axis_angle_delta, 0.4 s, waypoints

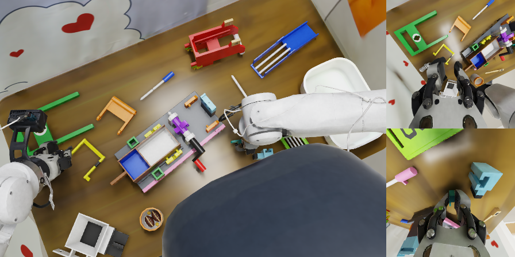R 287 -184 19, -1 1 -100, -96 28 1, 12. L 418 244 201, 37 -30 -88, -41 -90 14, 19. Camera 179 25 1030, 20 -9 -98, -42 -91 0

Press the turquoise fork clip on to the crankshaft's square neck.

right position: 0.1 0.0 3.1; rotation: 0.07 -0.29 0.95 3.7; gripper: 0.0
left gripper: 1.8
